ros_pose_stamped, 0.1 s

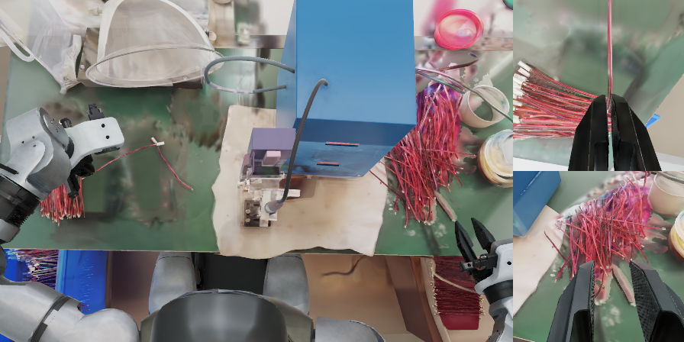R 147 -399 115, 87 16 -47, 17 -98 -1, 24. L 242 231 97, -15 -11 -98, -89 -42 18, 2. Camera 148 -2 855, 12 -6 -99, -1 -100 6
right_pose: {position: {x: 0.1467, y: -0.3987, z: 0.1150}, orientation: {x: -0.853, y: -0.073, z: -0.514, w: 0.050}}
right_gripper: {position: 0.0239}
left_pose: {position: {x: 0.2423, y: 0.2305, z: 0.0972}, orientation: {x: 0.842, y: -0.532, z: -0.036, w: 0.086}}
left_gripper: {position: 0.0015}

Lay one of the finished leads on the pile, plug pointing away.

right_pose: {position: {x: 0.1469, y: -0.3987, z: 0.1150}, orientation: {x: -0.853, y: -0.072, z: -0.514, w: 0.050}}
right_gripper: {position: 0.0240}
left_pose: {position: {x: 0.2267, y: 0.2556, z: 0.0951}, orientation: {x: 0.924, y: -0.362, z: -0.042, w: 0.114}}
left_gripper: {position: 0.0000}
